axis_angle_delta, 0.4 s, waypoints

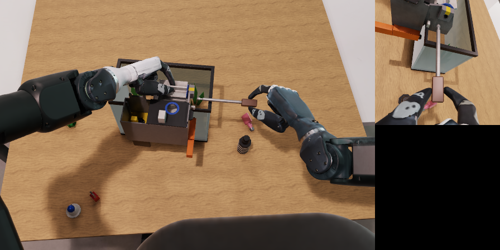R 501 -125 210, 38 59 -71, 91 -12 39, 15, tips 11 98 172, 12 135 181, -3 97 122, -22 100 124, -41 101 123. L 534 44 234, -11 -63 -77, 98 -19 1, 2, tips -10 104 172, -10 130 183, 4 98 123, 23 100 124, 41 103 123. Camera 109 34 886, 45 -2 -89, -5 -100 0

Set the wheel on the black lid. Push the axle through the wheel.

right position: 0.6 0.0 1.4; rotation: 0.15 0.99 -0.04 6.8; gripper: 0.0; thumb: 0.0 0.0 0.0; index: 0.0 0.0 0.0; little: 0.0 0.0 0.0
left position: 0.0 0.0 0.0; rotation: -0.51 0.34 0.79 0.6; gripper: 0.0; thumb: 0.0 0.0 0.0; little: 0.0 0.0 0.0
